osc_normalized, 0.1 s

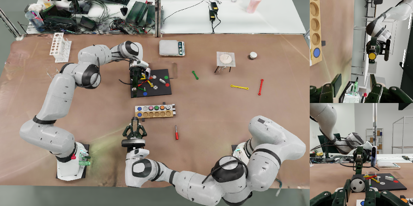R 150 145 169, 100 3 0, 3 -100 1, 29. L 337 157 149, -99 1 -14, -14 -8 99, 55. Camera -300 28 1286, 45 0 -89, 0 -100 0

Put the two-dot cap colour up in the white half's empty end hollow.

[0.000, 0.000, 0.000, 0.000, 0.000, 0.000, 0.99, -0.029, 0.003, 0.000, 0.000, 0.000, 0.000, -0.28]
